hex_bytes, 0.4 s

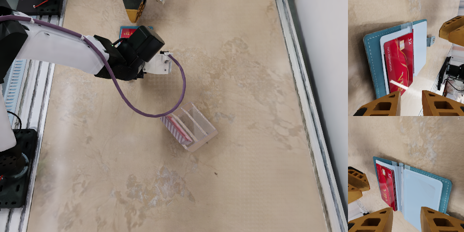R -95 702 542, 5 68 73, -8 73 -68, 24. L -121 703 681, -7 53 -84, -4 -85 -53, 16. Camera 753, 1 90 44, 100 -1 0

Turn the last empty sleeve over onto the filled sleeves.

800800800800800800BFB7D186985D9D982F7F7E5E
